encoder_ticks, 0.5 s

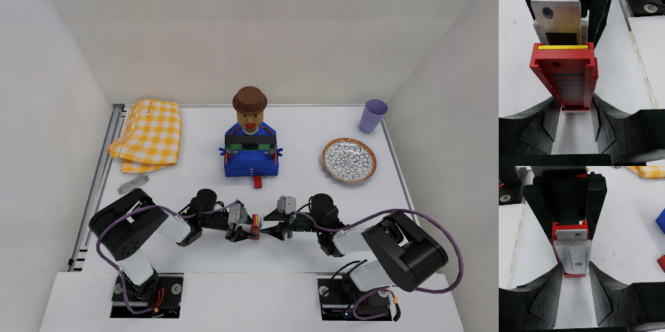R joints 32 83 11 58 -51 -12, 178 -41 82, 9 98 -15, 100 -9 -1, 34. L joints -42 99 22 55 49 18, 176 -11 46, -4 -96 -26, -100 5 0, 40. Camera -139 -17 935, 53 2 -85, 1 -100 -2
2415,2992,2169,2709,1464,1911,34,1574,3175,2295,2672,2603,2252,40

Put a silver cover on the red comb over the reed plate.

2417,3002,2179,2708,1461,1905,0,1574,3175,2295,2672,2603,2252,30
